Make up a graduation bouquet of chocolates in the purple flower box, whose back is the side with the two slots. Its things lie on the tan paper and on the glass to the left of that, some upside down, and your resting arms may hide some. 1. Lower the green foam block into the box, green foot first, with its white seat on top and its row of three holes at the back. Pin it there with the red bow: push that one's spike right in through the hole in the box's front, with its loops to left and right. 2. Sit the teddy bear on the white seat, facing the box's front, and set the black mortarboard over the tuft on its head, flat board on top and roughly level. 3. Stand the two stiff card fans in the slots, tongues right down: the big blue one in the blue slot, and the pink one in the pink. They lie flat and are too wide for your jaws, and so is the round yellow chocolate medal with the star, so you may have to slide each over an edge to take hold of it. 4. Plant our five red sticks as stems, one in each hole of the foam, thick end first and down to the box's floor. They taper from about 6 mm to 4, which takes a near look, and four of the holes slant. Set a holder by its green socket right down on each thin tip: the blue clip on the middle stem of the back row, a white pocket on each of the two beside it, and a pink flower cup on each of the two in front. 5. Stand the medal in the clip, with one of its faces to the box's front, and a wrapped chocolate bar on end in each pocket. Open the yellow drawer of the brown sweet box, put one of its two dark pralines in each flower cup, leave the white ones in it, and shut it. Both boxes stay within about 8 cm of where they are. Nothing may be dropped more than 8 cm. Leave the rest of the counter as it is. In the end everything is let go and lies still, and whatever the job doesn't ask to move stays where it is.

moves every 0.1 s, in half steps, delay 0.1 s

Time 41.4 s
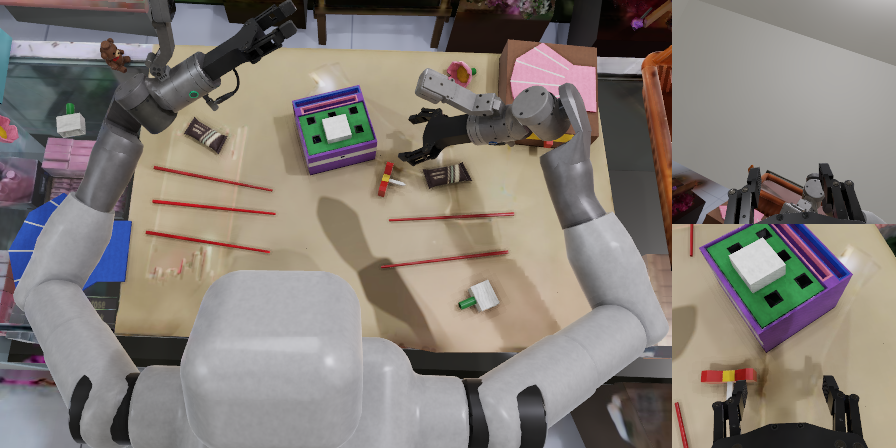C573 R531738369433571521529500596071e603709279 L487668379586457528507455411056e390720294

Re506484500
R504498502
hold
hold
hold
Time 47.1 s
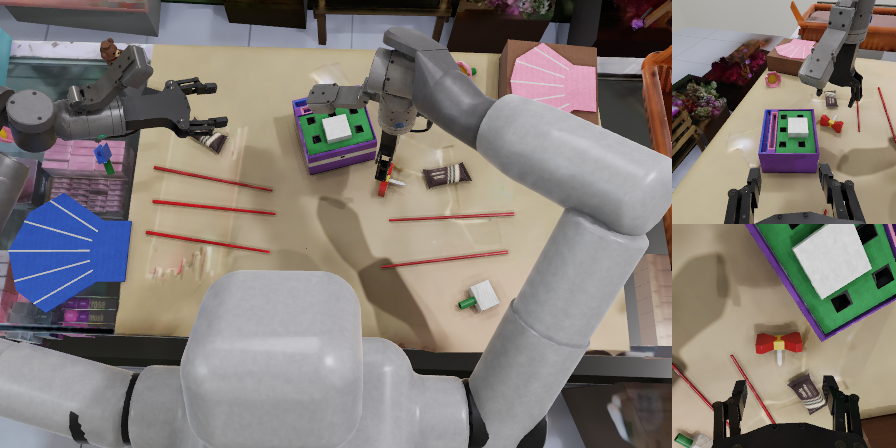C573 R521735353500600501529499596071e568634297 L456702363589535530532498405056e364686271

R496534496
R496532498
R496522496
R496522498e511524513
R496526498500502500500e513528515
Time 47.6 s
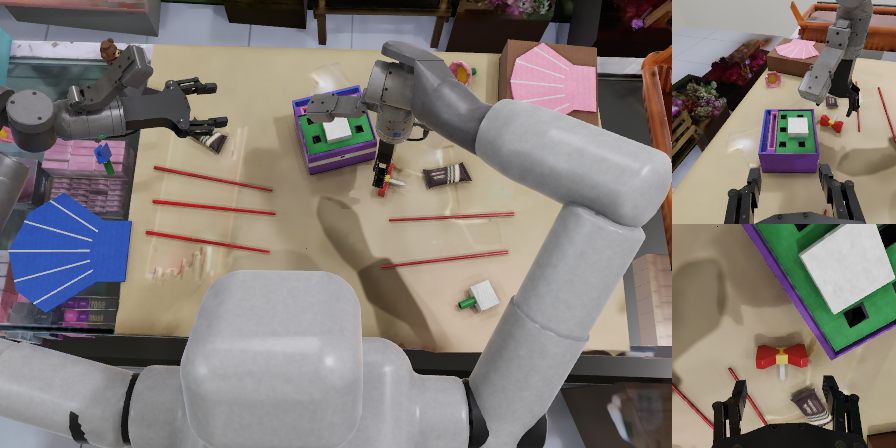C573 R521741353501600501529499596071e569639301 L456702363589535530532498405056e364686271

R496534498
R496532496
R498532496
R498528498
R498530498
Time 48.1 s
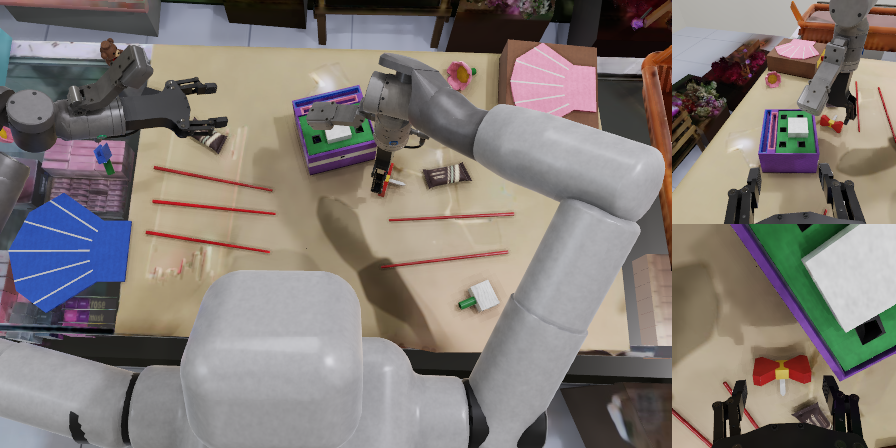C573 R521749352501600501530499595071e571644303 L456702363589535530532498405056e364686271

R498530498
R498532498
R498530500
R498528500
R498528500
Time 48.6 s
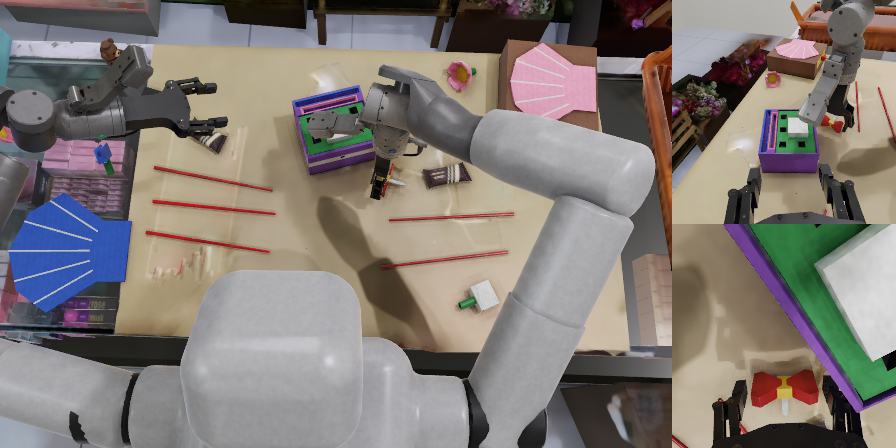C573 R521756352501600500530499595071e571648305 L456702363589535530532498405056e364686271

R496516500498500502492
R496506500498500502492
R498500500500500500478
R500502500500500500482
R500502500500500500488
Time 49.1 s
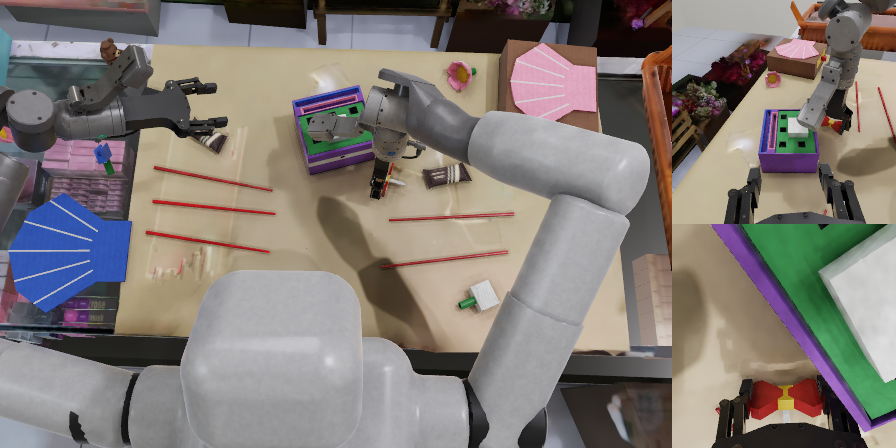C573 R521757352500600500530500595060e571648306 L456702363589535530532498405056e364686271

R500502500500500500488
R500502500500500500488
R500482498
R500462496
R494440464500484500490
R490432429500468502490
R487428409500460502490e533444444
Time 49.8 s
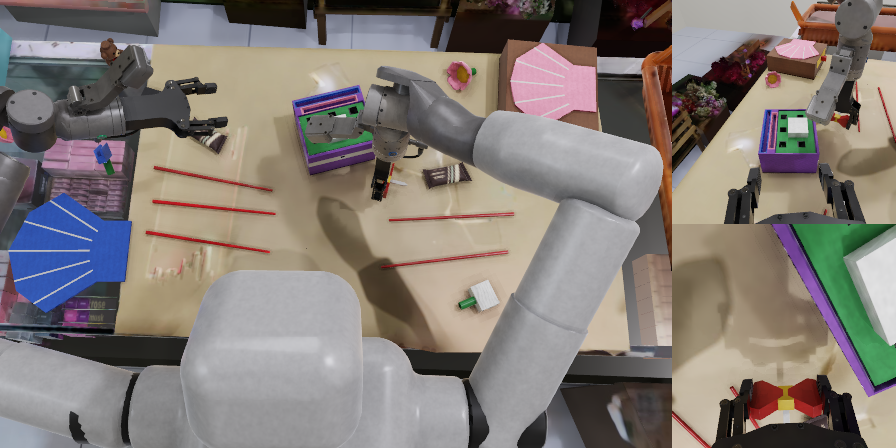C573 R520748345501600499520501598060e572643302 L456702363589535530532498405056e364686271

R489428407502460500490
R489456443502476502490
R495482482502492502490
hold
hold
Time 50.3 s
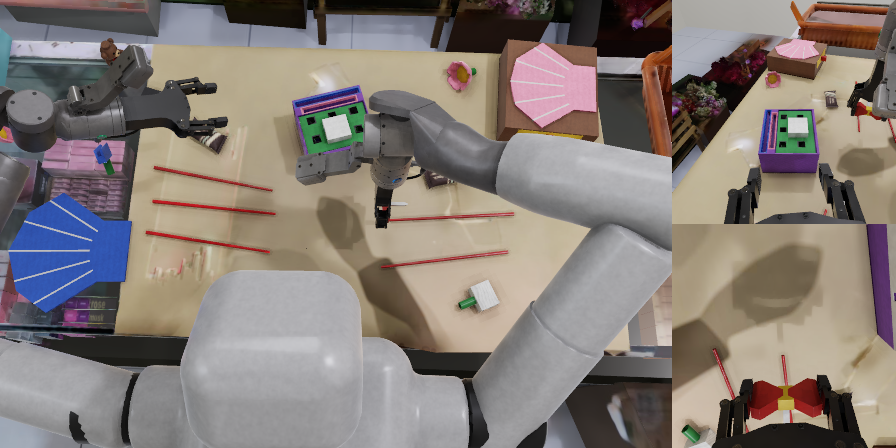C573 R518739333500600500503500600060e577635294 L456702363589535530532498405056e364686271

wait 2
R496500504e498500502
R489500509502492502490e498502504
R479502519506484506490e496506508
R469504524507476510490e495508510
R460506528509470511490e495512514
R454506530509462511490e493516518
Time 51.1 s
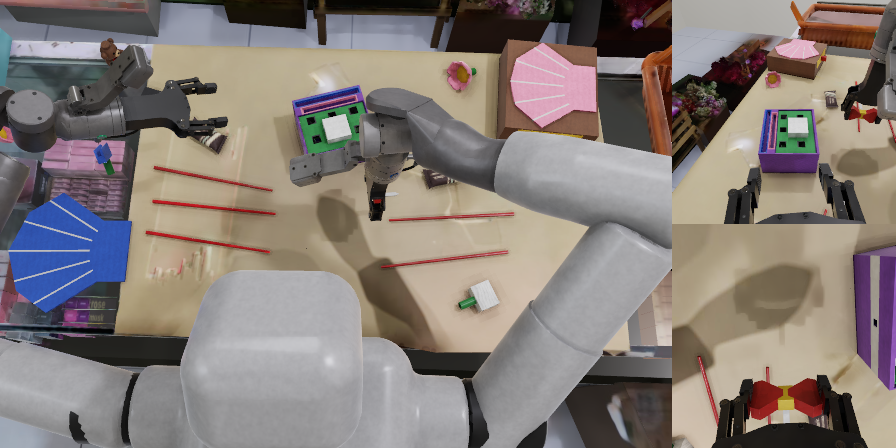C573 R513739338494600506486493599060e576636295 L456702363589535530532498405056e364686271

R451506525507456512490e491518520
R449506523507452512490e491518520
R451506519509446511490e491520522
R453508514510442507490e491522522
R460512506508440504490e491524524
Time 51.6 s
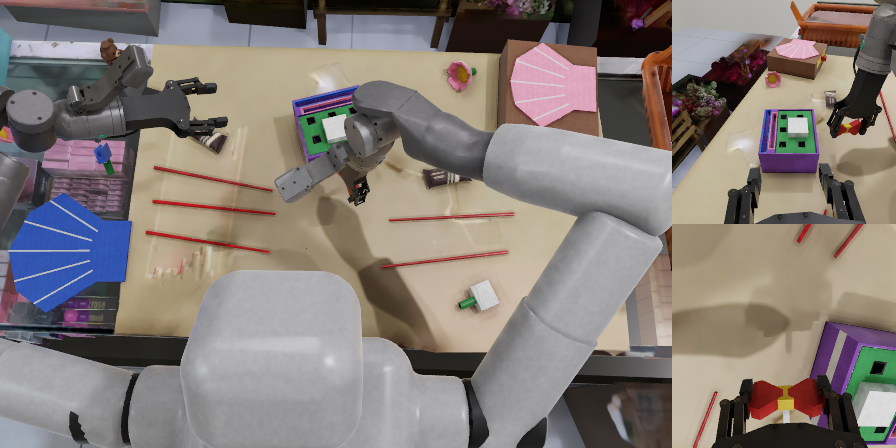C573 R500740344481598509443481580060e574641299 L456702363589535530532498405056e364686271

R468516500506438502490e491526522
R480518499506438498490e491526522
R490520497504438494490e489526521
R500522496505438490490e489526521
R508524498505442488490e491526520
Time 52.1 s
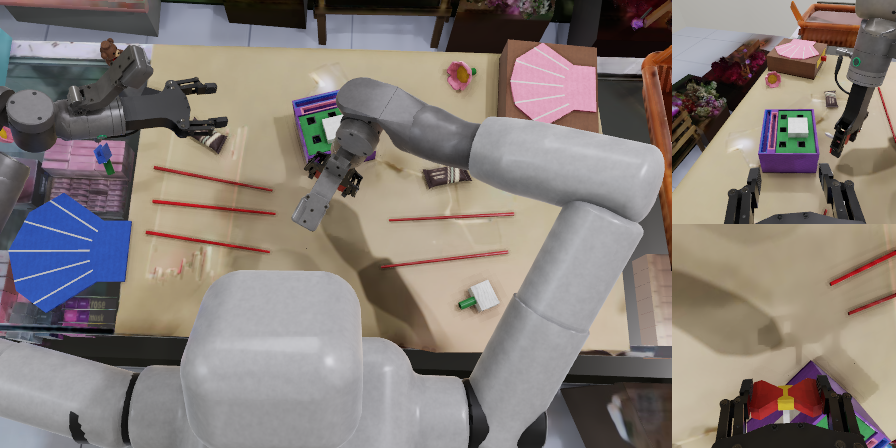C573 R496744344480598504408480534060e572646304 L456702363589535530532498405056e364686271

R516524499503446486490e491526518
R524522501503448484490e491526516
R526520505503454484490e493524514
R526518507503460484490e493520512
R526516509503466486490e493518510
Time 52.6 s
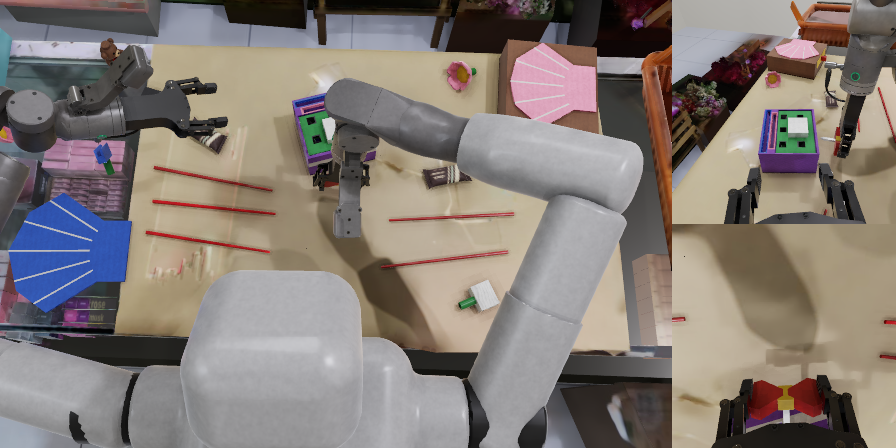C573 R502748345493600501401493489060e570652308 L456702363589535530532498405056e364686271

R524514509501474488490e496514508
R518510507501482490490e496512506
R510506505500490494490e498508504
R504504500e500504502
hold
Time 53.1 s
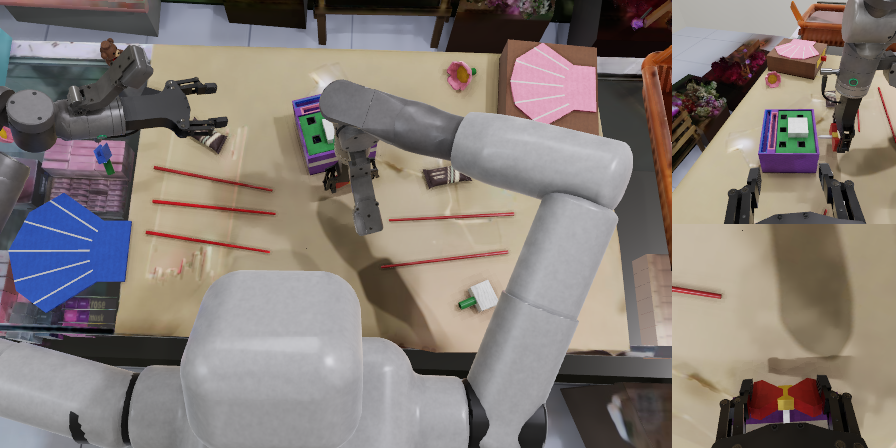C573 R506750347500600502403500475060e569654309 L456702363589535530532498405056e364686271

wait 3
R500502502
R498500506500498500490
R498500506
R496500506502500502490
R496498506
R496498504
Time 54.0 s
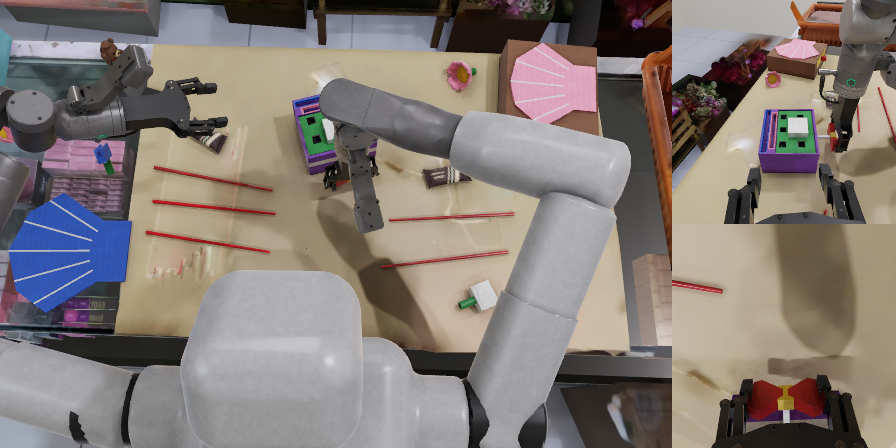C573 R506750348500600503403500474060e569654309 L456702363589535530532498405056e364686271

R496500506
R496500506
R496500506
R496500506
R496500504
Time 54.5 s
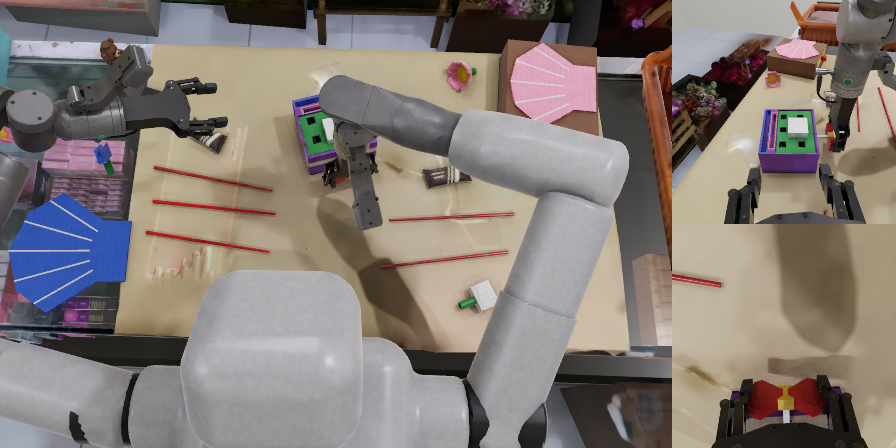C573 R505750349500600503403500474060e568654310 L456702363589535530532498405056e364686271

R496500506e492492500
R496500506e492492500
R498498508
R500500500
R500500500
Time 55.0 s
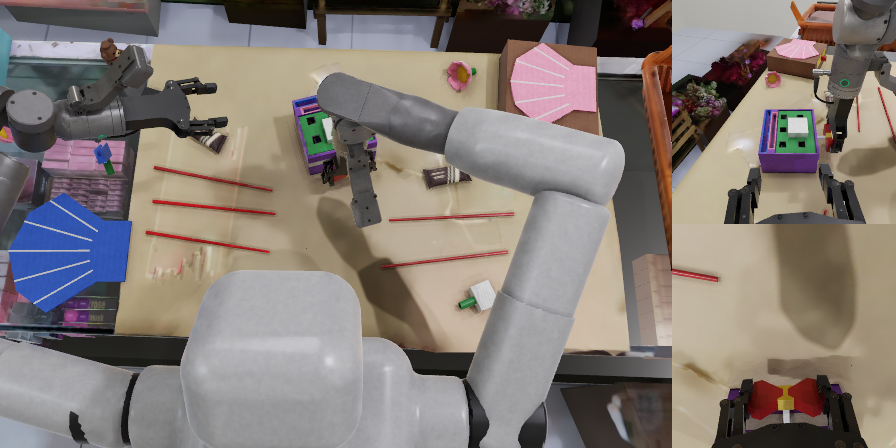C573 R505750350499600503403500474060e567654310 L456702363589535530532498405056e364686271

hold
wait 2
R500500504
R500500506
R498500506
R498500506
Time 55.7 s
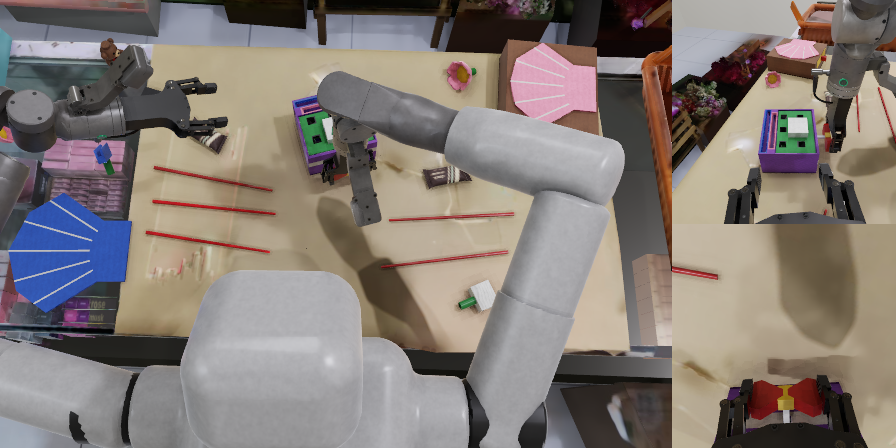C573 R505750351499600503403500474060e567654310 L456702363589535530532498405056e364686271

R498500506
R498502504
R498502504
R498502504
R498500504
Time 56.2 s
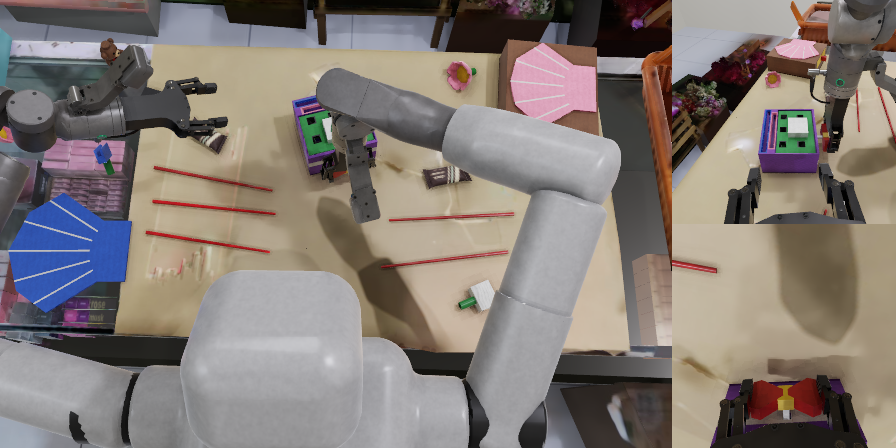C573 R504750352499600503403500474060e566654310 L456702363589535530532498405056e364686271

R498500506
R498500506
R498500506
R498500504
R498500506
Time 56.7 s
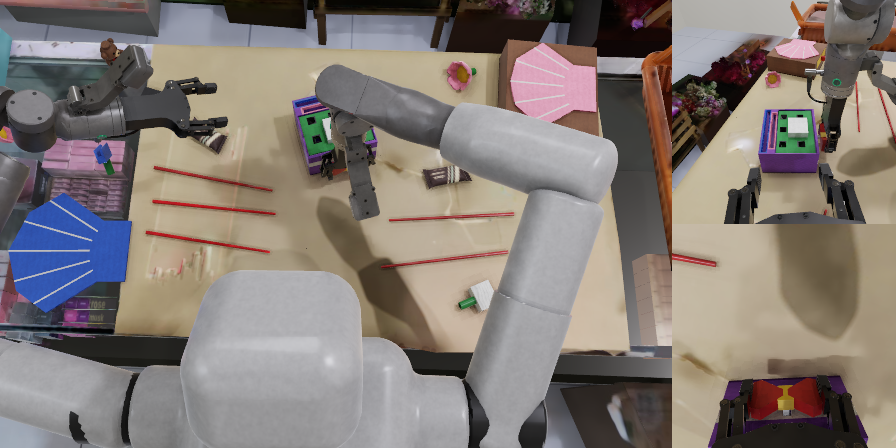C573 R504750353499600503403500474060e565655311 L456702363589535530532498405056e364686271

R498500506
R498500506
R496502506
R496502504
R498500504
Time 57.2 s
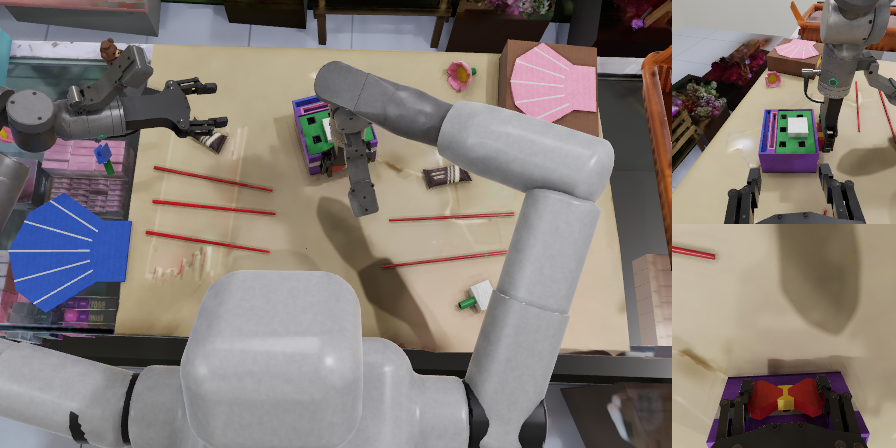C573 R504750355499600503403500474060e564655311 L456702363589535530532498405056e364686271

R498500504
R496500506
R496500506
R496500506
R498500504
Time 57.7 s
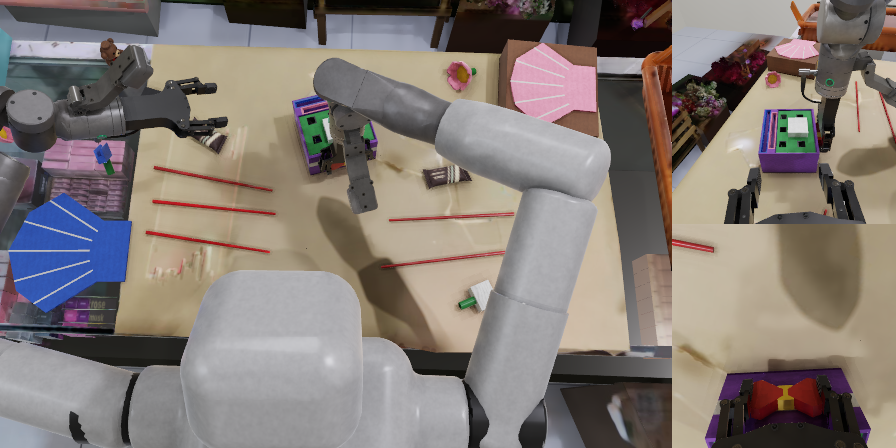C573 R504750356499600503403500474060e564655311 L456702363589535530532498405056e364686271

hold
hold
hold
hold
R498502502500500500514
R498504500500500500513
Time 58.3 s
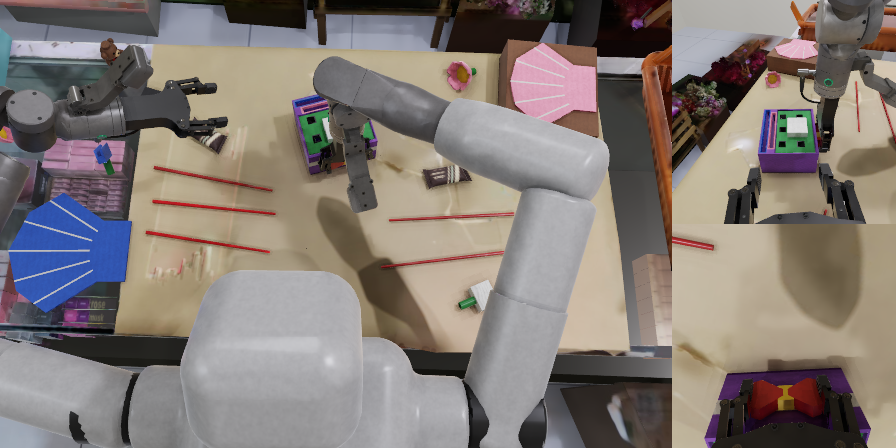C573 R503750356499600503403500474061e563656312 L456702363589535530532498405056e364686271

R498502500500500500510
R498502498
R498488498
R500476498
R510446499504498500500
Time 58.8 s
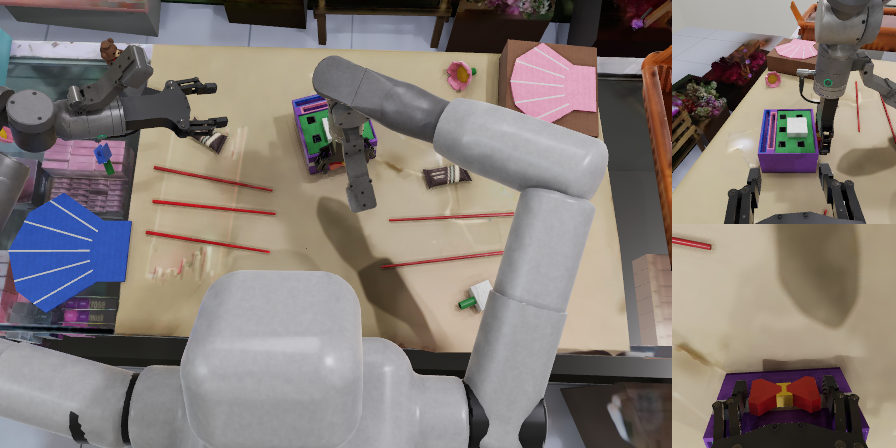C573 R503749356499600502403500474071e565654310 L456702363589535530532498405056e364686271

R520428499508500500500
R536412498516500503500
R548406497522500503500
R554402495524500503500e568442434
R552402495524500503500e562446429
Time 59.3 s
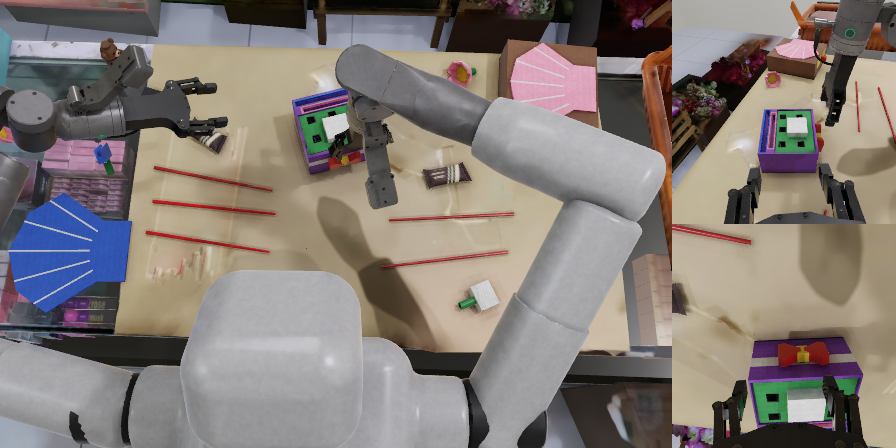C573 R512728356497599515403501474071e576644300 L456702363589535530532498405056e364686271

R554404495522500503500
R554404495522500503500
R554404495524500503500
R552402493524500503500
R530440494514500503500
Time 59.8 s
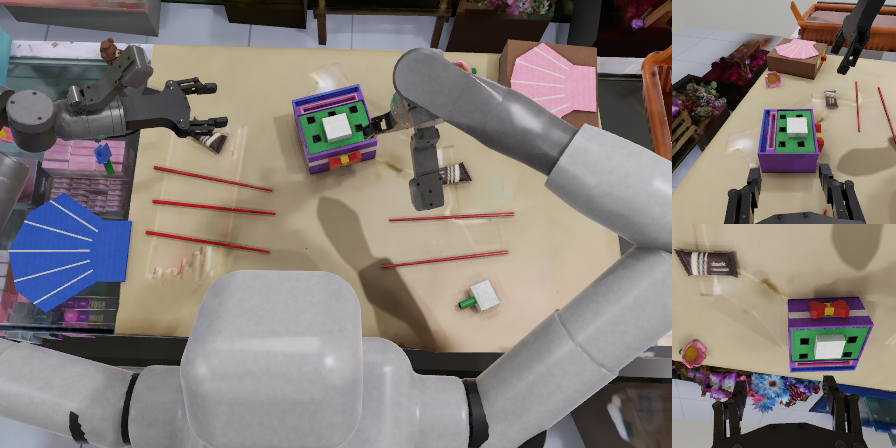C573 R526705355494594534403503475071e589637285 L456702363589535530532498405056e364686271

R508478496e505488478
Re496490494
hold
hold
hold
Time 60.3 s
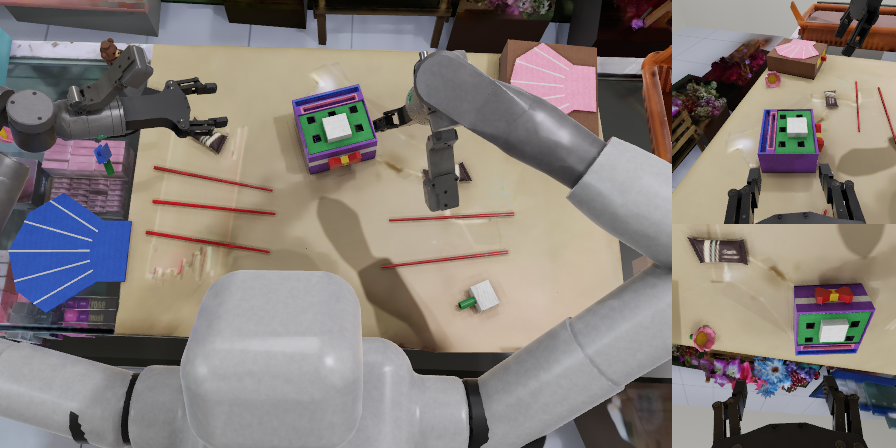C573 R526702354493593536403502475071e592636281 L456702363589535530532498405056e364687271

L489506517500494500500e500502500
L461524562498478500500e502506504
L416552616496456498500e504514508
L370586649494436500500e504520508
L325616657490424503500e506526508
L294636639488422507500e507528510
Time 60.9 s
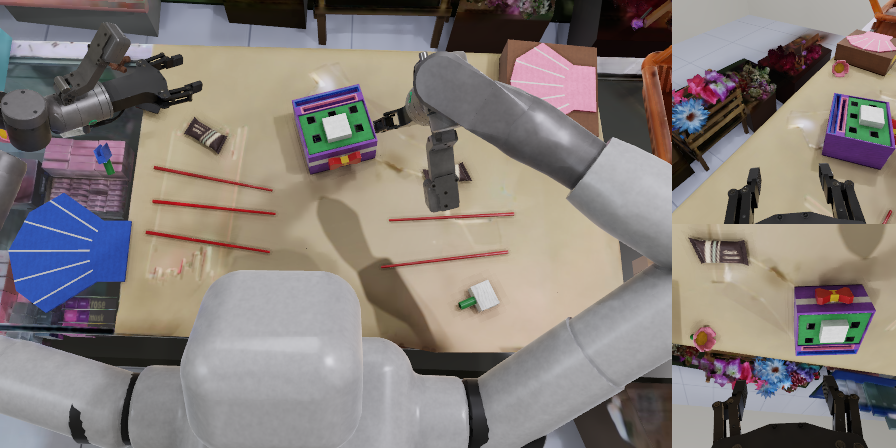C573 R527702354493593536403503475071e592636281 L432717392569537563569496427056e365690273

L278646606487424509500e508528508
L288640567487430513500e506526504
L324620531487444513500e504522502
L391574510492466508500e504516500
L454530502498488502500e502508500
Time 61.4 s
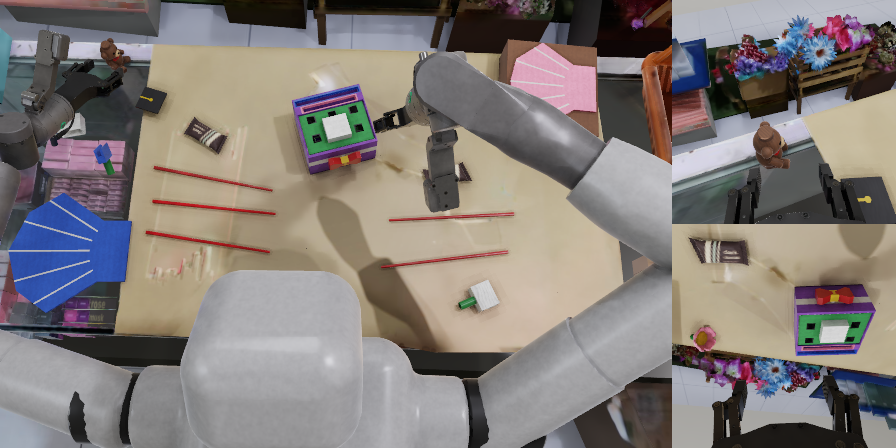C573 R527702354493593536403503475071e592636281 L386746408524549584596500473056e366695274

L490506501
hold
hold
hold
L501504510
L505510520
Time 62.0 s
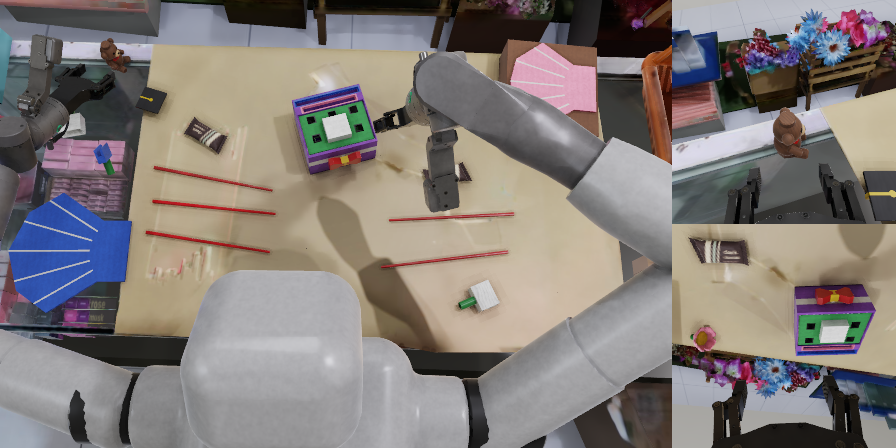C573 R527702354493593536403503475071e592636281 L385747409523548584596500473056e367697275

L509512526
L507514526
L507516524
L503510514
L505510516
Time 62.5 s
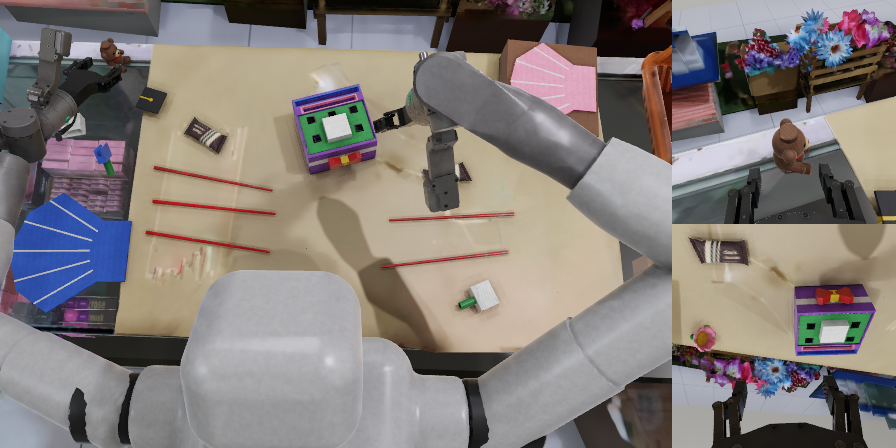C573 R527702354493593536403503475071e592636281 L387750415524548584596500473056e370700281

L505512522
L509514525
L505512520
L505512520
L505512520
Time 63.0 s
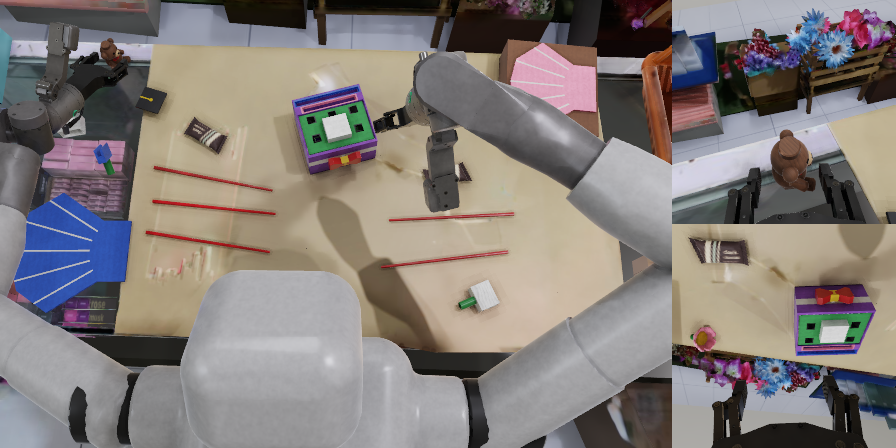C573 R527702354493593536403503475071e592636281 L388753420524548584596500473056e373702285

L503506512500502500481
L500502504500502500481
L496500502500500500471
L500502500500500500481
L500502500500500500488
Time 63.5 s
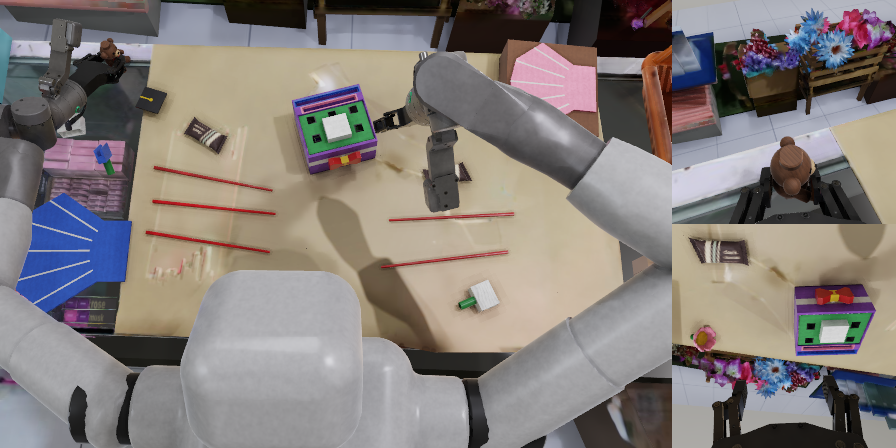C573 R527702354493593536403503475071e592636281 L388754422524548584596499473034e375702287

L500500500500500500488
L500502500498500500488
L502480500
L502460500
L524424497
L544402494
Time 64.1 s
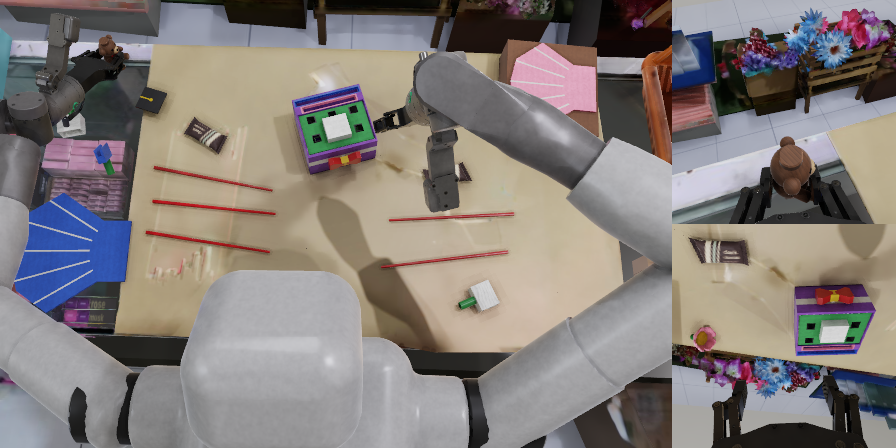C573 R527702354493593536403503475071e592636281 L390748421523550584596499473034e374701287

L538428498
L514470501
hold
hold
L558490499502512500490e504498508
L713466487504546496490e518490531
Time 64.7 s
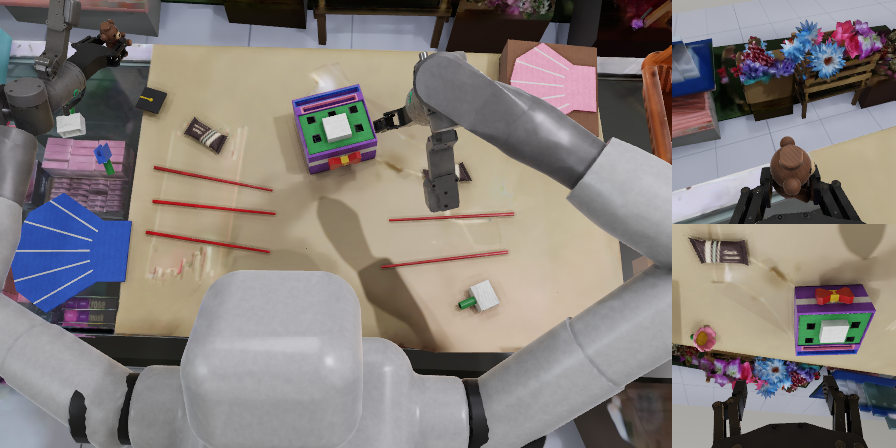C573 R527702354493593536403503475071e592636281 L397738421526548584596499471034e374697288

L888438439506588494490e537476562
L785452443504566496490e528480546
L791452381502574500490e533468550
L825462299500596506490e543452558
L755466335502574504490e536464546
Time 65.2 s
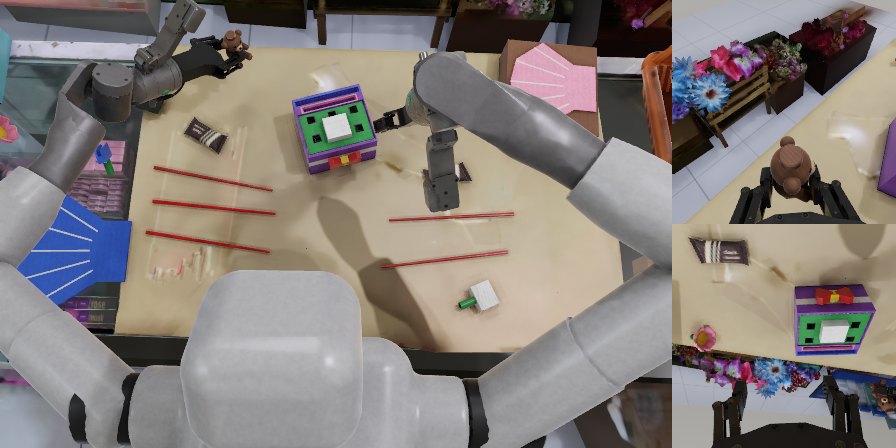C573 R527702354493593536403503475071e592636281 L480726394576546546553498415034e379692297

L652490352502554508490e526466531
L607502372499544510490e521470523
L577498408500532506490e517480517
L513500481500506502490
hold
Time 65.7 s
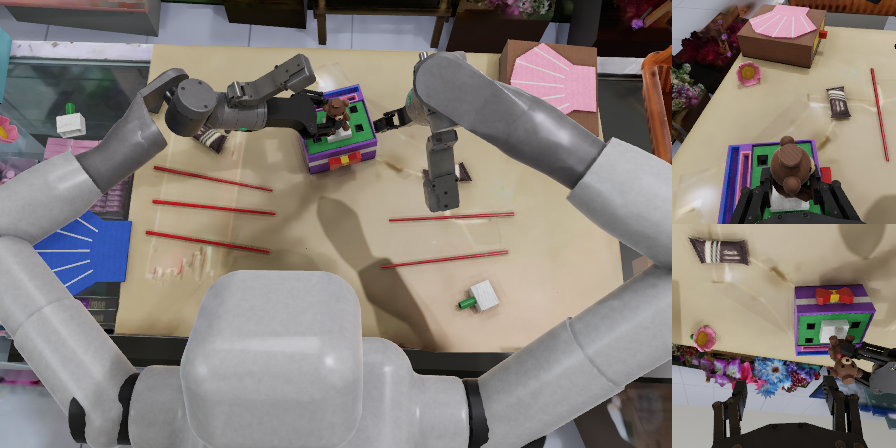C573 R527702354493593536403503475071e592636281 L502725371584550523526501403034e386686304

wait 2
L502514502498502498490
L504526504
L504526504
L502520500
L500518500498500498490
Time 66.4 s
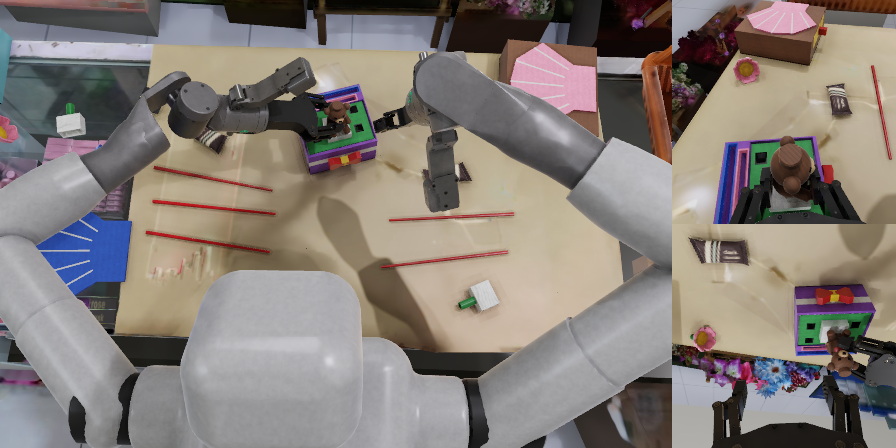C573 R527702354493593536403503475071e592636281 L503729371584549522525500403034e386687305

L500514502498500500519
L500506502500500500519
L500500500500502500515
hold
L490494499
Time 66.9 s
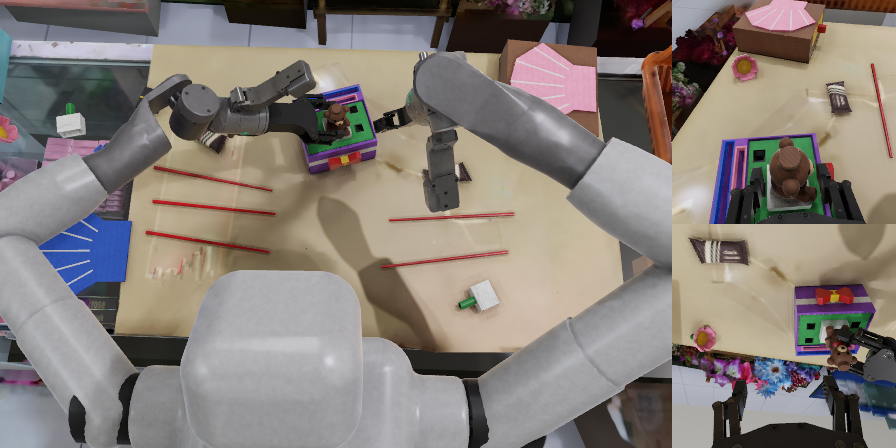C573 R527702354493593536403503475071e592636281 L503731371585549521525499403052e386687304

L482490497
L473474489500500500514
L467462480500500500514
L478436469502500500510
L490422459
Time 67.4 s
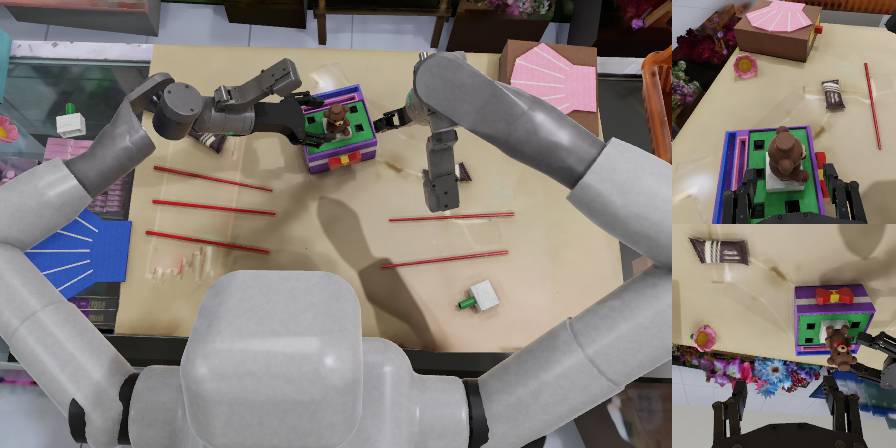C573 R527702354493593536403503475071e592636281 L496724367584550521525498403065e382685301

L500444472
L500478492
hold
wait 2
L485506513498494502500e498496498
L443530549491476510500e491484489
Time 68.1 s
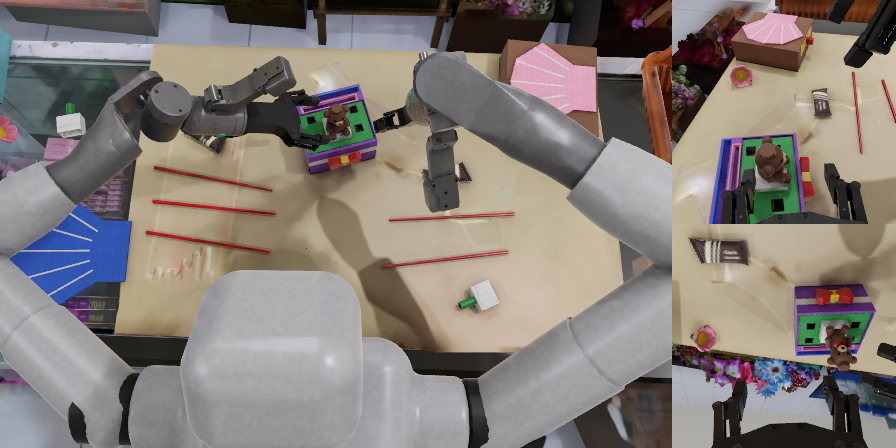C573 R527702354493593536403503475071e592636281 L496717364584550522526498403066e378681297

L377560590483454521500e483470479
L312578610478436531500e478462469
L258582607476424535500e474458461
L225578581474420535500e472458454
L217566545472422533500e475464453
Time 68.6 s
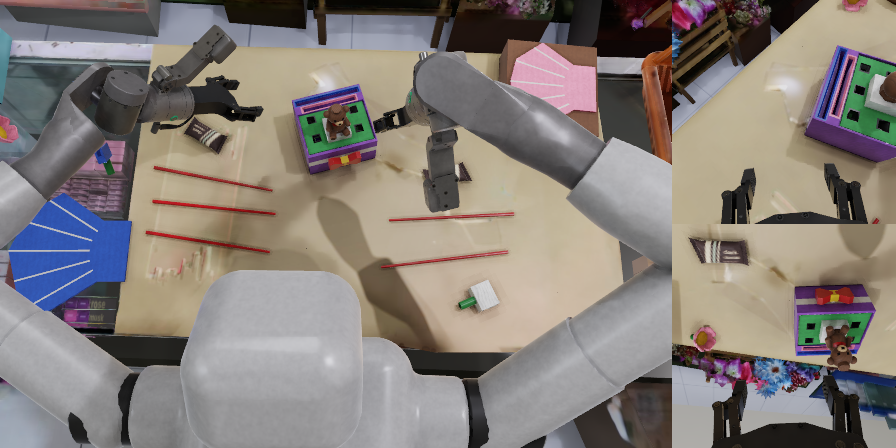C573 R527702354493593536403503475071e592636281 L448736387548574547574494433066e374674290

L241550510474432529500e478472457
L296534491481448521500e484482465
L373520487487468513500e489490477
L448508493496488506500e497496490
L488500499
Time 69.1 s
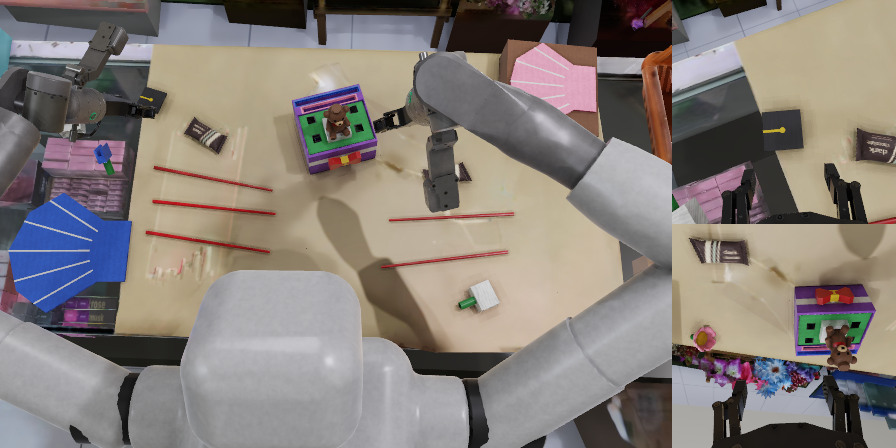C573 R527702354493593536403503475071e592636281 L405744387516587547594500467066e370670283

hold
hold
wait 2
L502512506
L505520512
L507528514
